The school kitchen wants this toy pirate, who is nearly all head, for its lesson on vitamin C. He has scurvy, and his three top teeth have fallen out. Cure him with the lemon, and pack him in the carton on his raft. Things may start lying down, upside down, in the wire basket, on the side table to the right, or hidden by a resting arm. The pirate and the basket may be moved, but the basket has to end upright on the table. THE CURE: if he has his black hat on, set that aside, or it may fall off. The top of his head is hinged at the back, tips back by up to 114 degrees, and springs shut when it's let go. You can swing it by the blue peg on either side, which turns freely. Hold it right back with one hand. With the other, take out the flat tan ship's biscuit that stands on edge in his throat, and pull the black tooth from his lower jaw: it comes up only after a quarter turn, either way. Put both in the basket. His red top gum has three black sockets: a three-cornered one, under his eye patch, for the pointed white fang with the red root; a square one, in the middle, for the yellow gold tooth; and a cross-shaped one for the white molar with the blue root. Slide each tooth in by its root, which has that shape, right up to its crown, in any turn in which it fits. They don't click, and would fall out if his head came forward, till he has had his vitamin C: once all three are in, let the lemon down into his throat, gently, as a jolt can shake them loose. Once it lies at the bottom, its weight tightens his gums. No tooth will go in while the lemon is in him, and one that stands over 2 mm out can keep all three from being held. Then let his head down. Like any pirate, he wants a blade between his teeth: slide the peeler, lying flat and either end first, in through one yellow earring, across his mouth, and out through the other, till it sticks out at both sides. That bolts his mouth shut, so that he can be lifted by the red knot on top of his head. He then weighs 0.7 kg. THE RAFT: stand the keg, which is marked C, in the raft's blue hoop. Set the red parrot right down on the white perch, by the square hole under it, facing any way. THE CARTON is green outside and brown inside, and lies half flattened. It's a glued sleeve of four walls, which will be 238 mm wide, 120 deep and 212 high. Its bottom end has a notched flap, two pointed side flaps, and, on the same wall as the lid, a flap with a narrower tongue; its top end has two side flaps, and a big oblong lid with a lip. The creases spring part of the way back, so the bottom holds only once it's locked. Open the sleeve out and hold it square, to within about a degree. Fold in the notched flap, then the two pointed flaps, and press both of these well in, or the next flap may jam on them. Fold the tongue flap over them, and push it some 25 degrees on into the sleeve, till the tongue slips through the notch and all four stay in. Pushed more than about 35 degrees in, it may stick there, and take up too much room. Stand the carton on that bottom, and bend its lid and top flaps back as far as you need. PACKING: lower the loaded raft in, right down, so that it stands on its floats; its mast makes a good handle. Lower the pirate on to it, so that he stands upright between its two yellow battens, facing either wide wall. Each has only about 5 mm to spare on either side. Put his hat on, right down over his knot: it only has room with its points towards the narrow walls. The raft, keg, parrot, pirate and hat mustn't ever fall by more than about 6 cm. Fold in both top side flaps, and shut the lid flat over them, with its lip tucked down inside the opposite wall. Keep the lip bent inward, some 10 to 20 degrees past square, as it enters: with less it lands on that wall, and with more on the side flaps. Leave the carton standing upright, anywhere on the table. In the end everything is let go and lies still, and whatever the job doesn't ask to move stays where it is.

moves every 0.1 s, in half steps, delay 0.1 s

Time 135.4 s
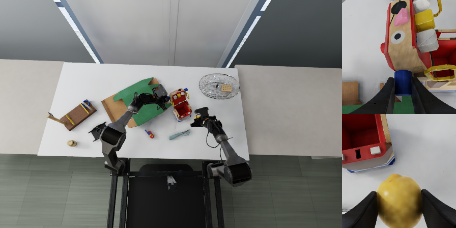C571 R548746331482589543594501535049 L499739361563569535548500412020

R461490508488488493490
R459494510488488493490
R451496517488488493490
R441492526488486495490
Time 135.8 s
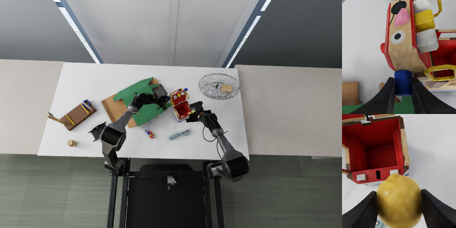C571 R538741338480589541591501541049 L499739361563569535548500412020

R458498512490488495490
R458518514490488495490
R454534520490488495490
R458538519490488495490
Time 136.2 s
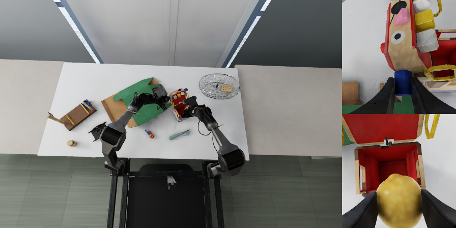C571 R531741343479589539589501545049 L499739361563569535548500412020

R467548516492490494490
R475556514493494496490
R484560511494496495490
R489560505494496495490
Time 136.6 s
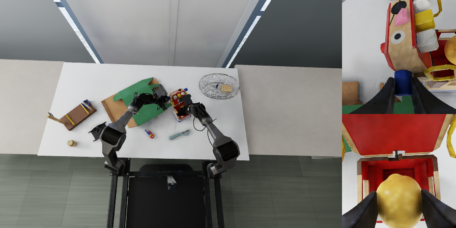C571 R526749348479590537588501547049 L499739361563569535548500412020

R493554498495496497490
R497556490494496495490
R501558483493496496490
R501558477490496495490
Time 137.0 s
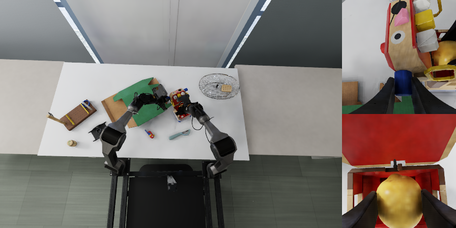C571 R525753351478589540588500547049 L499739361563569535548500412020

R503554474488496495490
R503546474488496495490
R503544474488496495490
R503544474488496495490
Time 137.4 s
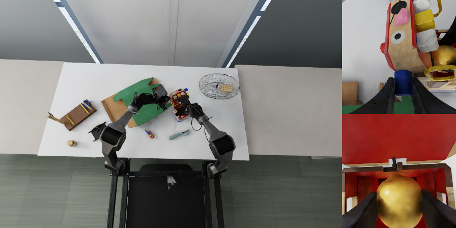C571 R525757351478589540588501547049 L499739361563569535548500412020

R503544474488496495490
R503546474490496495490
R503542474490496495490
R503536476490496495490
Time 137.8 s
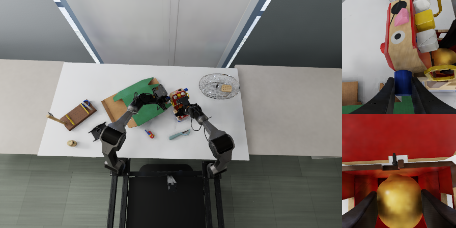C571 R525759350478589540588501548049 L499739361563569535548500412020

R503532476490496495490
R505530475490496495514
R506528477490496495511
R508526477490496495508
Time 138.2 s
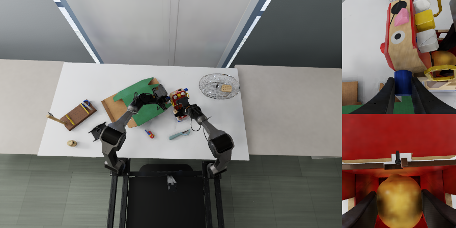C571 R525760350478589540588501548050 L499739361563569535548500412020

R508526477490496495508
R508526477490496495508
R508526477490496495508
R508528477490496495508
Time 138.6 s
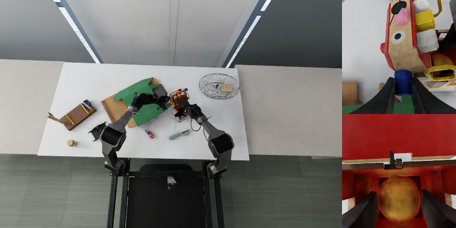C571 R525760350478589540588501548050 L499739361563569535548500412020

R506526477490496495508
R506524479490496495508
R506524479490498495508
R506524479490498495508
R506524479490498495508
R506524479490498495508
R506524479490498495508
R506524479491498497508
R506524479491498497508
R506524479490498495508
R506524479490498495508
R508494477493498496508
R509464474493498496508 L500502500
R510466476493498496507
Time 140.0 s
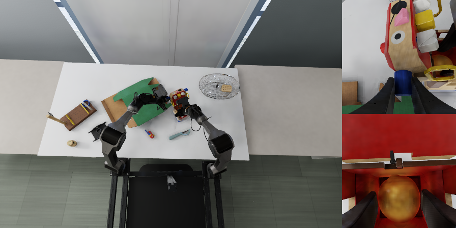C571 R525759349478590538588501548055 L500739361563569534547500412020

R512448471
R515426473
R513434481
R521438471505502503500
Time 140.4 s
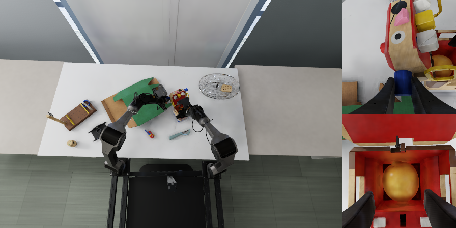C571 R527751344478591535587501550057 L500739361563569534547500412020

R529440456507502504500
R527452457505502503500
R530460447515500508500
R534464438525500514500
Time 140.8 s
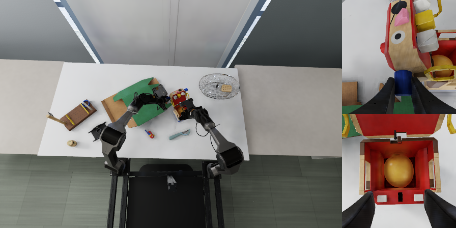C571 R532745336476588541587501549057 L500739361563569534547500412020

R527468450523500514500
R524462455530500518500 L510488485
R525458451535500521500 L519476467500502500490
R530456441542500523500 L524470455
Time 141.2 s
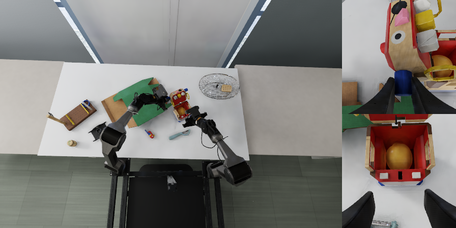C571 R536741328469580551587502550057 L500738360563569535547501412020

R532454438545500524500 L529470450
R522464460532500518487 L530478445
R510474485519500509487 L531484443
R502482499508502506493 L531494443
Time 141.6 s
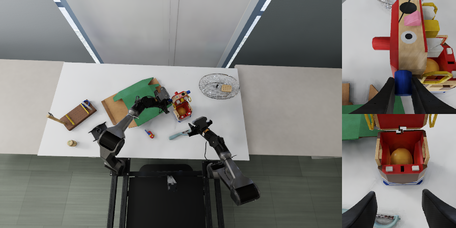C571 R539736320461566564586502551046 L504734352563569535547501412020

R501488502 L532502445
R500490500 L529510450
R502490499 L524516455
R502490499 L521520465
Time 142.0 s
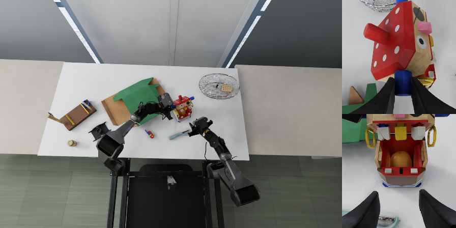C571 R540736320461566565587502550046 L511736341564570531543500410020

R500490500 L518520470
R499492498 L512518478501494498490
R499492498 L508514485503494497490
R499492498 L507510489503496497490
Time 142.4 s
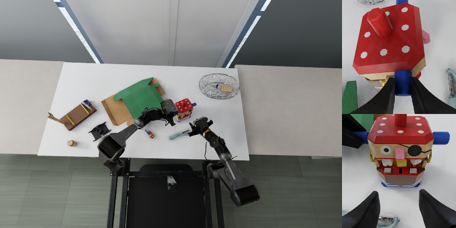C571 R540736320461566565587502550046 L513741336563571531544500410020

R499490498 L505500496
R499490498 L504498499
R500490500 L504500499
R500492500 L504502499
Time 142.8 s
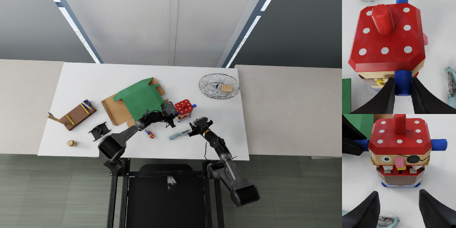C571 R540736320461565565587502550046 L513743335563570532545501411020

R499492498 L506504498
R498492499 L506506498
R498492499 L506506498
R500490500 L504502501501498498523
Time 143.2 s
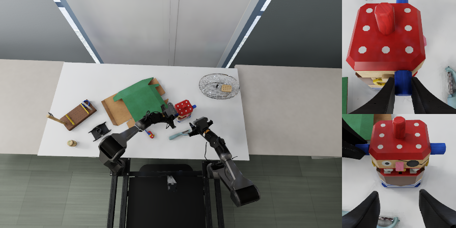C571 R540736320461565565587502550046 L513745334564570533546500411020

R500492500 L504500501502498499524
R498492499 L504500501502498499519
R498492499 L504496501
R498492499 L505494503
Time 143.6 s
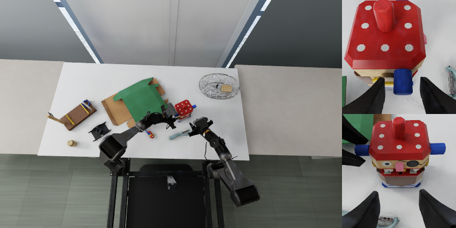C571 R540736320461565565587502550046 L513746334563570533546501411042

R498492499 L505492503
R498492499 L505492503
R499492498 L505492503
R499492498 L505492503
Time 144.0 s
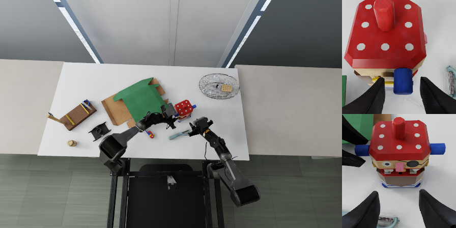C571 R540735320461565565587502550046 L513746334563570533546501411042

R500494500 L505490503
L505490503
L505492503
L505492503
L505492503
L505492503
L505492503
L505492503
L505492503
L505492503
L504492501
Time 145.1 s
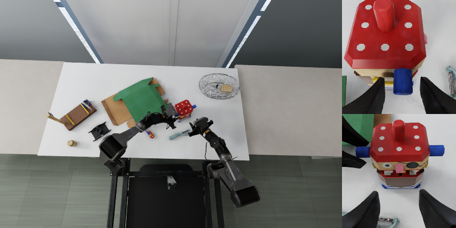C571 R540735320461564566587502550046 L513746334563570534546501411042

L502492501
L502492501
L503492503
L480472489
L458452477502500499500
L443462454505500509500
L439484441507498517500
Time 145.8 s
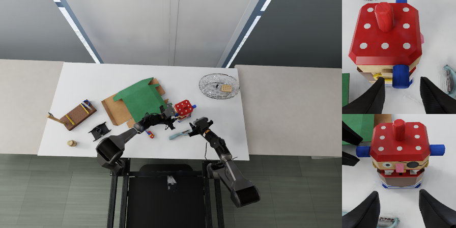C571 R540735320461565565587502550046 L509741331563570535547503412042

L443504440508498521500
L451518439513500515500
L458524442519500509500
L472516460518500503500
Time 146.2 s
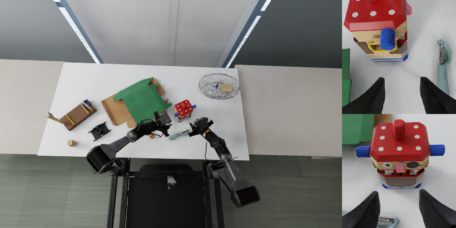C571 R540735320461565566587502550046 L500745319555574538545512412042

L480520462520502498500
L483526457525506493500
L484532453527508492500
L489524462522508489500
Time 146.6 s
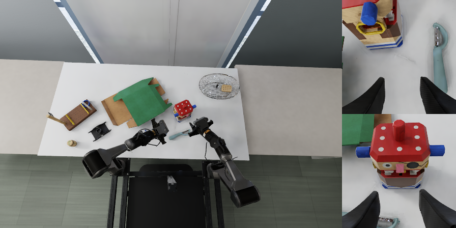C571 R540735320461565566587502550046 L496752310555570546543523413042

L498512471519510488500
L503522468508512479500
L505536461500516473500
L506536458495516475500
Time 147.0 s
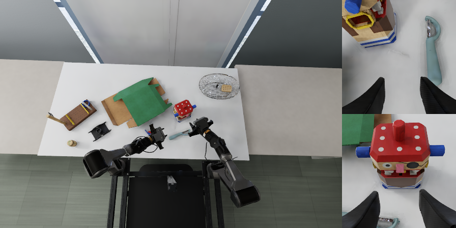C571 R540735320461565566587502550046 L495757305563563546540525412042

L505532461484514475500
L502524470479508477500
L501522475475504480500
L507520481481504485500
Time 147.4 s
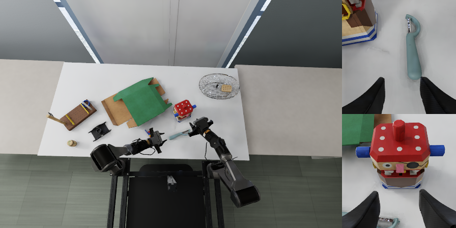C571 R540735320461565566587502550046 L495763299573559535536511407042

L512516490486502489500
L513514496491502492500
L512512499494500493500
L513510500494500493500
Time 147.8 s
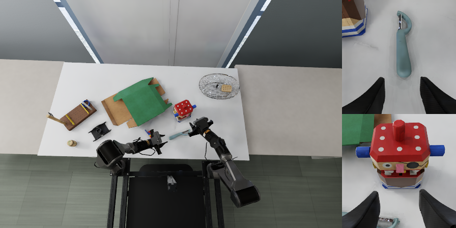C571 R540735320461565566587502550046 L496766298575559532535505407042

L515508502493500492500
L516506504493500492500
L514500504498500492500
L510496505
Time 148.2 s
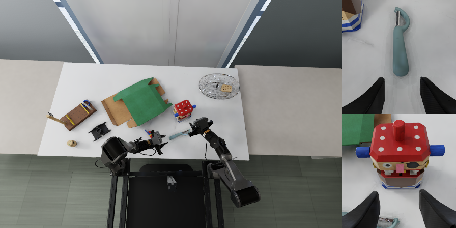C571 R540735320461565566587502550046 L498768297576558530536501407042

L508494506
L506494507
L506494507
L506494507
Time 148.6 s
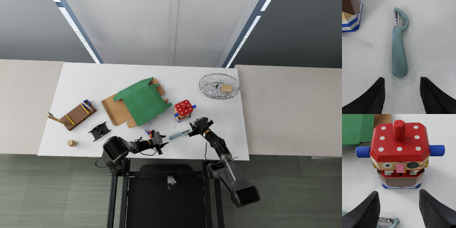C571 R540735320461565566587502550046 L498768298576558530536501407042

L506492507
L506492507
L506492507
L506492505
L506494505
L504494505
L504494505
L504494505
L504494505
L503494503
L503494503
L505494503
L505494503
L505494503
L503494503
L515506508
L524516512
L527518513
L526514511
L524512510
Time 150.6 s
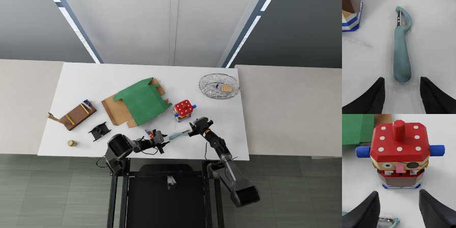C571 R540735320461565566587502550046 L501772300576558530537500407042

L521510508
L519508507
L519508507
L519506507
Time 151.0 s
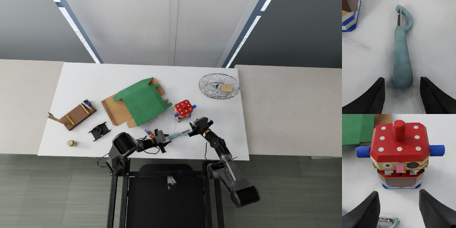C571 R540735320461565566587502550046 L504774301576558530537500407042

L519506507
L516504506
L511500503501500498460
L507498502501500498460
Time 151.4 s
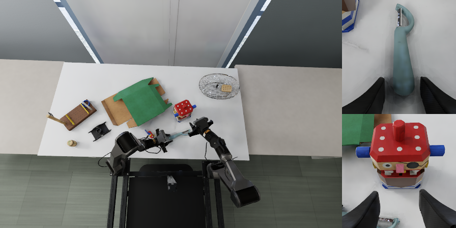C571 R540735320461565566587502550046 L505775301576558530537500407028

L506496500501500498473
L506496500501502498477
L504496501502502499477
L504496501501502498477
L504496501
L504496501
L506496500
L506496500
L504496501
L504496501
L504496501
L504496501
L504496501
L504496501
L504496501
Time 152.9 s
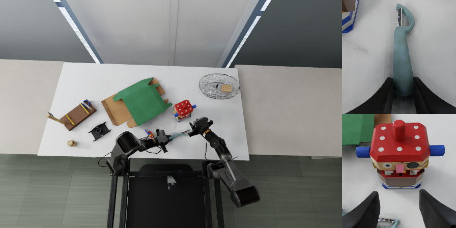C571 R540735320461565566587502550046 L506775301576557530536500407024

L502496501
hold
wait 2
L489474497
L477448494500498500490
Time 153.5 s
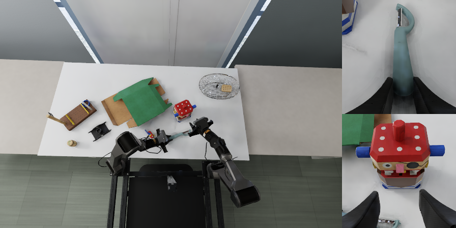C571 R540735320461565566587502550046 L506774301577556530535501406024

L451444502499496502490
L428456509495494506490
L420472513495494506490
L419478514495494506490
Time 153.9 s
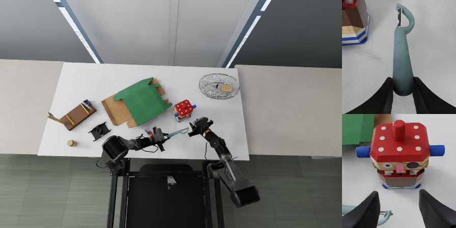C571 R540735320461565566587502550046 L498764304577555532537501407024

L418480518495492504490
L416480519495492504490
L414482521495492504490
L417484522495494506490
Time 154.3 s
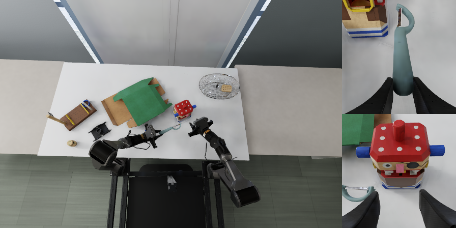C571 R540735320461565566587502550046 L484759309576556535541501409024

L425488520495494506490
L442492523495494504490
L459492531497494503490
L470490534
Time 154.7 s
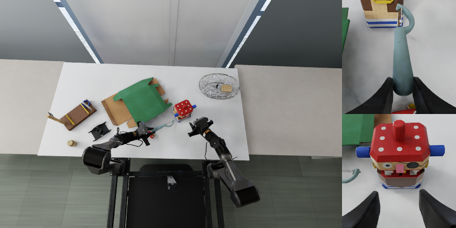C571 R540735320461565566587502550046 L475757313573558535543500410024

L477490530
L483494522
L494498516
L503500516
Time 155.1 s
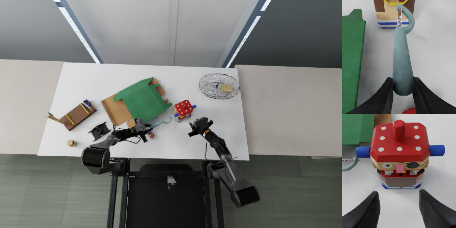C571 R540735320461565566587502550046 L472756316573558536543500410024

L507500517498496499490
L507500517498494499490
L507502517498494499490
L505502517496494501490
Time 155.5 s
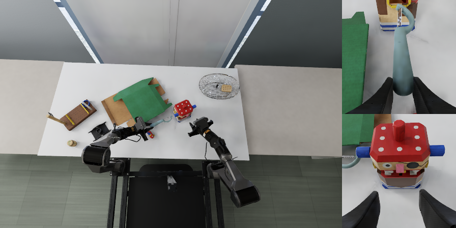C571 R540735320461565566587502550046 L474755319574557536544500410024

L501504512496494501490
L498506509496494501490
L497506503
L497506505
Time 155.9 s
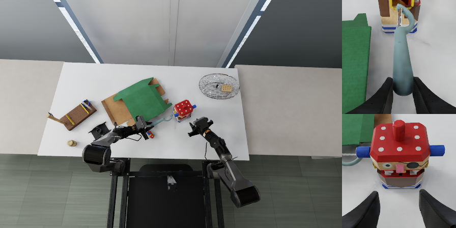C571 R540735320461565566587502550046 L474755320574557536544499410024

L497506505
L497504503
L497504503
L497504505
L497504505
L497504503
L497504505
L497504505
L497504505
L503506503
L507506502498494501490
L511506503498494501490
L513506502
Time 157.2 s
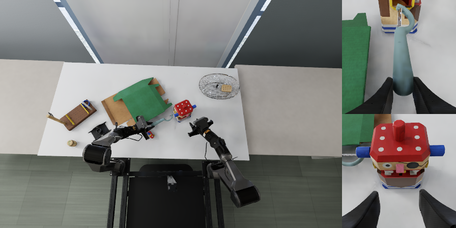C571 R540735320461565566587502550046 L476756320573557537546499411024

L516506506
L519506509
L523504514
L524502518
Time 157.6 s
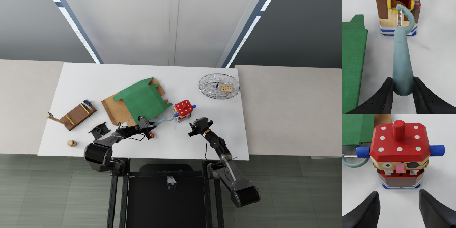C571 R540735320461565566587502550046 L479756321573557537546498411024

L525500520
L527500519
L527500521
L528500523
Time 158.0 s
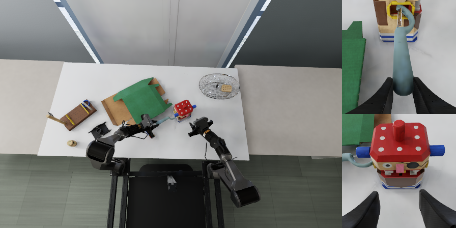C571 R540735320461565566587502550046 L484756323573557537546499411024

L535500525
L541500527
L550500529
L555502530
